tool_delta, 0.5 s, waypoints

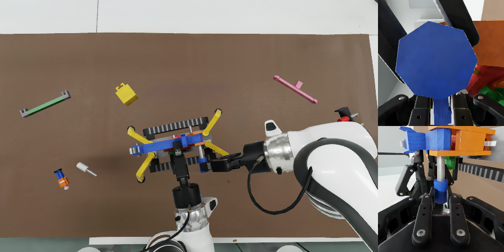R 51 543 -47, -85 50 -18, 49 86 11, 22. L -31 548 8, -20 -1 98, -1 100 0, 21. Camera 748, 0 99 11, 100 0 0

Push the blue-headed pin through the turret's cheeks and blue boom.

R507500499502502498478 L500500500499501500479
